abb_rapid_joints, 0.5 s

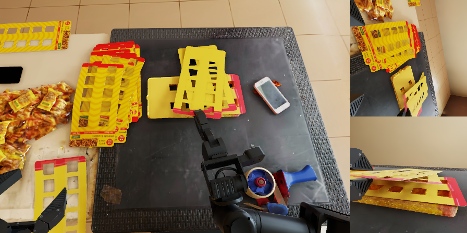R joints -20 -7 75 -97 -94 -68 -28, 477 82 72, 94 21 -27, -26 -6 -96, 14. L joints 36 25 80 -147 25 65 -74, 270 445 242, 76 -31 -58, -38 -92 -1, 108. Camera 190 172 749, 39 -2 -92, -4 -100 0
T_ROB_R: MoveAbsJ [-19.8,-6.9,75.3,-97.2,-94.4,-67.8,-27.5], vmax, fine, tool0;
T_ROB_R: g_MoveTo 13.8;
T_ROB_L: MoveAbsJ [35.7,24.5,80.0,-147.3,24.8,65.1,-73.5], vmax, fine, tool0;
T_ROB_L: g_MoveTo 107.8;

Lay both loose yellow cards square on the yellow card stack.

T_ROB_R: MoveAbsJ [-18.3,-7.4,75.6,-97.4,-94.6,-68.0,-22.0], vmax, fine, tool0;
T_ROB_R: g_MoveTo 0.0;
